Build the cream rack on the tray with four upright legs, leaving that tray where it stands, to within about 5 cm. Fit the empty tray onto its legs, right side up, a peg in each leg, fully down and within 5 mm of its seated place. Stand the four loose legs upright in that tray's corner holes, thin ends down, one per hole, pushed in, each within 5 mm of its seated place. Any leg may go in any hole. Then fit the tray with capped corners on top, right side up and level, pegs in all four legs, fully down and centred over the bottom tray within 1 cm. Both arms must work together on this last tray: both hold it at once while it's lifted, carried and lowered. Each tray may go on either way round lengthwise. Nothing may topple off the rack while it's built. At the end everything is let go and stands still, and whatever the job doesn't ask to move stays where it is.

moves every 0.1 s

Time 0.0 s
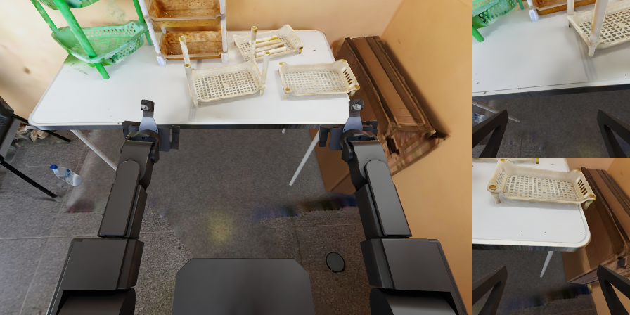C560 R577627354511550586599484497099e582606234 L439628353491551585599517500099e431607234

R503501485500496498460 L503493489501505498460 B500500502
R507500472500492497460 L504487478503510497460
R513501460499491495460 L501480471505511497460
R512498475500495496464 L494488479503506499464
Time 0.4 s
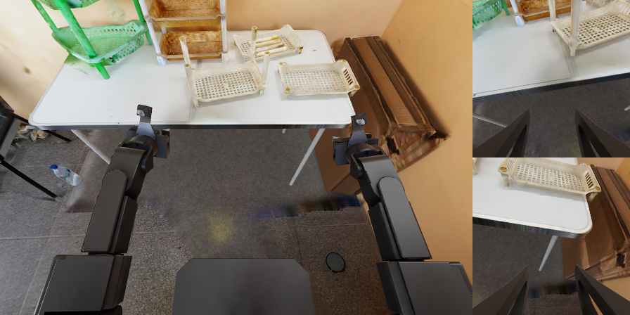C560 R579631343505552585598480507043e587605225 L442624346505549587599511488043e427606228

R509492479501494497480 L497485482504506499480
R508491475502491497493 L503483478504509497493
R515494463501491495500 L500479471505510498500
R514500473499495496500 L496488479503506499500
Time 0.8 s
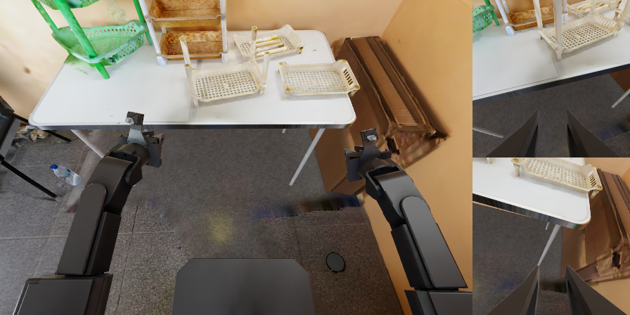C560 R582631332498552585596476517028e595601214 L444619338517545588597508477028e421604220

R508495477500494497500 L499486481503507498500
R508490476502491497500 L503483478504510496500
R514493464501490495500 L499479472505511498500
R513499473499495496500 L497489479502506500500
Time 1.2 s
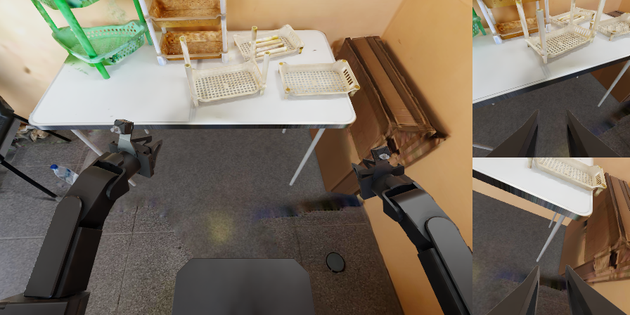C560 R585631320491553584592472528028e603595204 L446614330530540587594504465028e415600212

R508495477499494497500 L499487481503506499500
R506490475501491497500 L504483477504510496500
R513493464500490494500 L501482470504511498500
R511498474499494496500 L498490481502506500500
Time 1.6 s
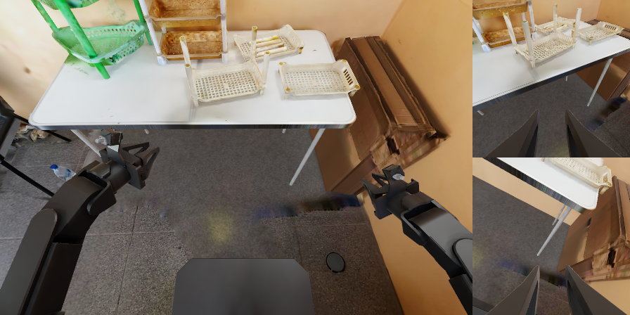C560 R587631309484555582587468538028e610587196 L448609321542535584589502455028e409596206

R507495478500493497500 L501486482503507498500
R508491476502491496500 L505483477504510496500
R514494464499490494500 L501482470504511498500
R509498475498494496500 L500489480502507499500
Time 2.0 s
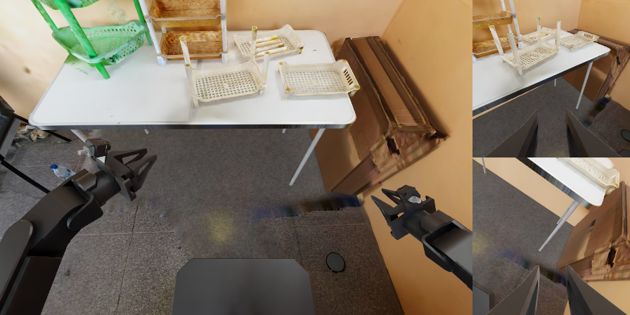C560 R590630299478555580582465546028e615579189 L450604314553528580583499444028e404591201

R507494479500493496500 L501488482502507499500
R507490476502490496500 L504483477503510497500
R512495463499489494500 L503482471504512497500
R509498475498493496500 L501489481502507499500
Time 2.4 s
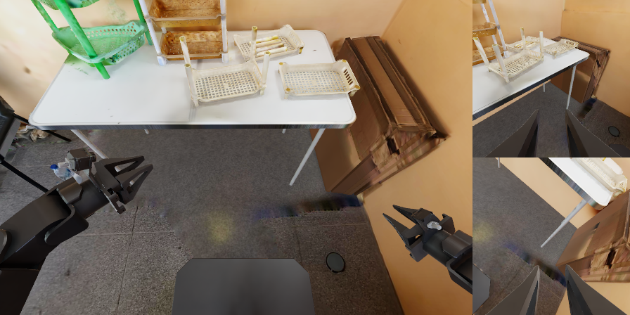C560 R593630286471558576573462556028e621567182 L452598305565522573575499434028e399585197

R506495479499493497500 L501489482502507499500
R507491476501491496500 L505483476504510496500
R512494464499489494500 L503482471504511497500
R507497475499493496500 L501489482502507499500
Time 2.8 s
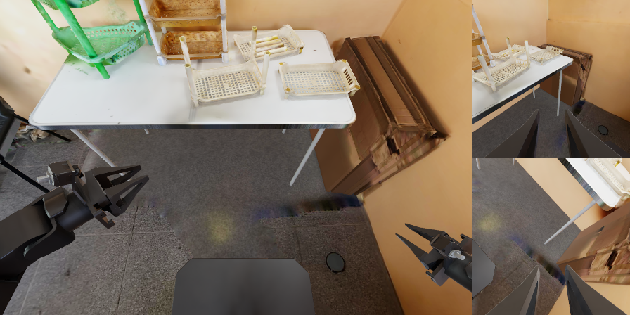C560 R596629275465560572564459565028e625556178 L454593296574516565566498425028e395579193

R507495479499493496500 L502488482502507498500
R506493476501490496500 L505483476503510496500
R510495465499489495500 L505482470503512497500
R507497477498494497500 L502488482502508499500
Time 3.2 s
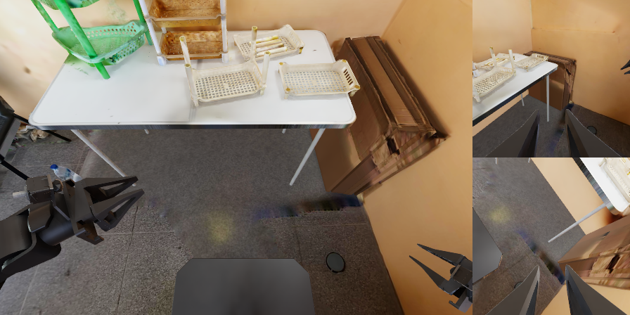C560 R598628264460562567554457572028e627547174 L456588288583511555556498417028e392575191

R508496480499494496500 L502487483503507498500
R509494476501490495500 L505483476504510496500
R510497467498490495500 L505484473503511497500
R507499477498494497500 L503489482502507499500
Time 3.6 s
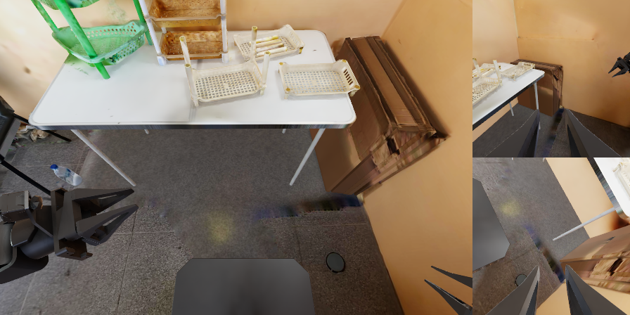C560 R600627253455564562543455578028e628538172 L457583280589504545546500411028e390571189

R507497485500495497500 L500493492501503500500
R508496486500494497500 L500497496
R508499483499495497500 L500497498
R507499487499496497500 L500497498
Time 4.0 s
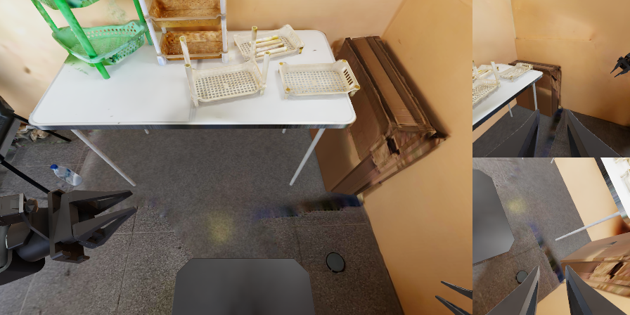C560 R601626247453565559536453581028e628534170 L457582279589504545545500410028e389570189

R506499492500497498500 L500497498
R505499493500497498500e495498493 L500497498
R506499494e494501492 L500498498
R506498496501500499500
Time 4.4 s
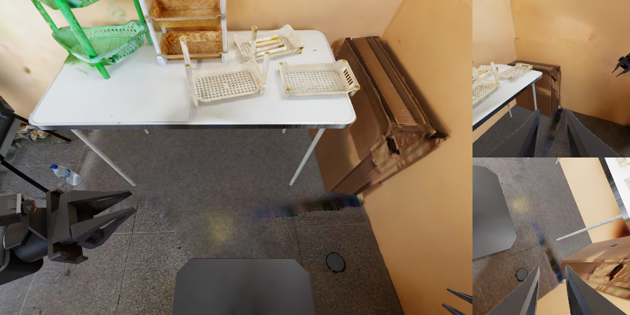C560 R603625244451566557532453582028e627532169 L457582278590504544544500410028e389570189

R504499494500498499500
R505500492
R505499496e493502492
R504499499e494504493
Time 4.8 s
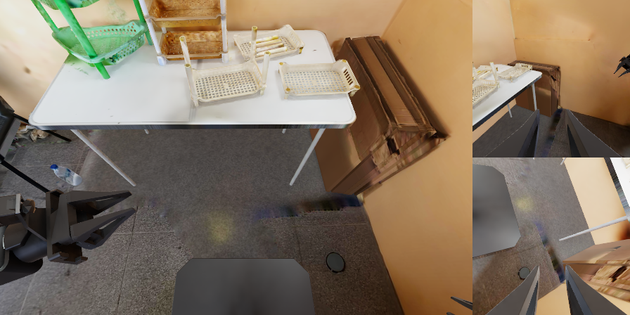C560 R603626241450568554529454584028e626531167 L457582278590504544544500410028e389570189

R503498504
R501498506
R501498506
R501498506
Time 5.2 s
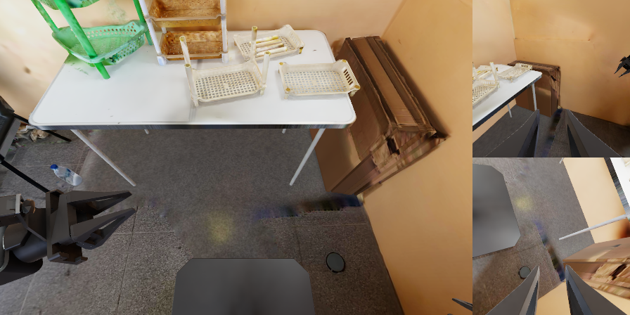C560 R604626240451568555530454583028e625532166 L457582278590504544544500410028e389570189

R501498505
R501499503
hold
hold
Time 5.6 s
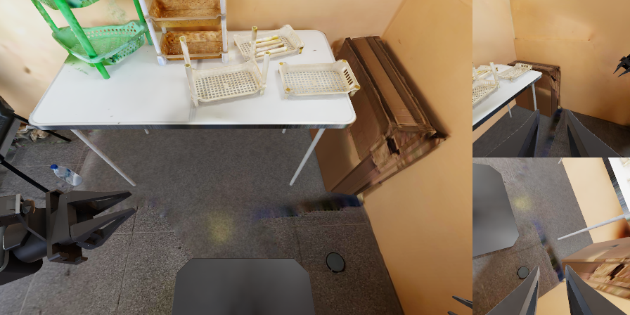C560 R604625241451567556530453583028e625532166 L457582278590504544544500410028e389570189

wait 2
B505499503
B510497505
B514495507
B518494508
B519492508
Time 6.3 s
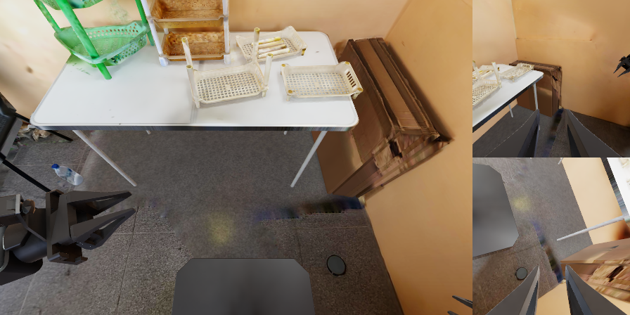C560 R604625242451567556530453583028e625532167 L457582279590504544544500410028e389570189

B519492508
B519492508
B519492508
B519492508
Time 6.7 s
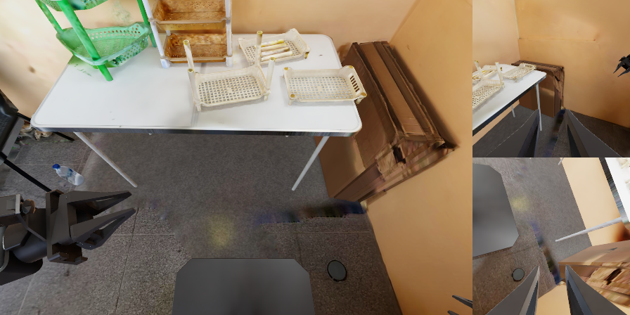C560 R601629239451567556530453583028e622536164 L455586277590504543543500410028e386574188

B519492508
B519492508
B519492509
B519492509
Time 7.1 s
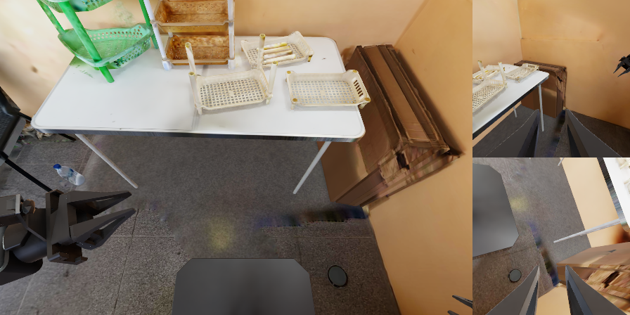C560 R602626239451567556530453583028e622533164 L456582276590504543543500410028e386570187

B519492509
B519492508
B519492508
B519492508
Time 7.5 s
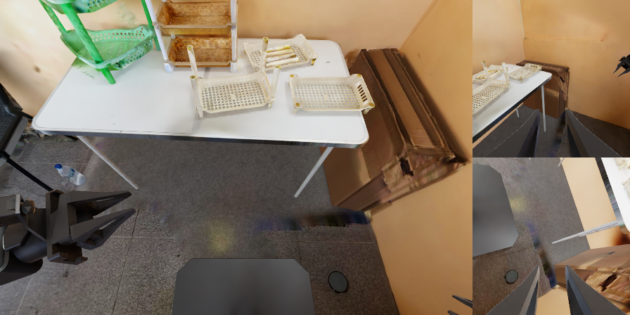C560 R605625243451567556530453583028e626532168 L458581280590504544544500410028e390569190

B519492508
B519492508
B519492509
B519492509
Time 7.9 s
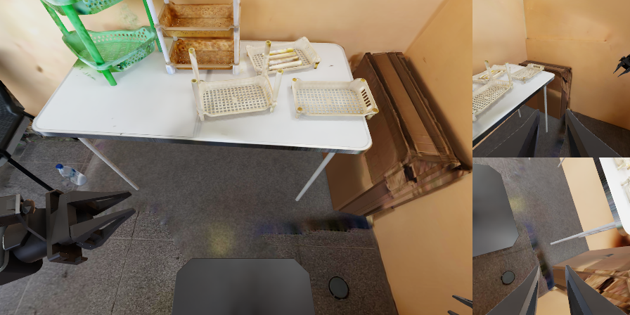C560 R602624239451567556530453583028e623531164 L456581276590504543543500410028e387569187

B519492509
B519492508
B519492508
B519492508
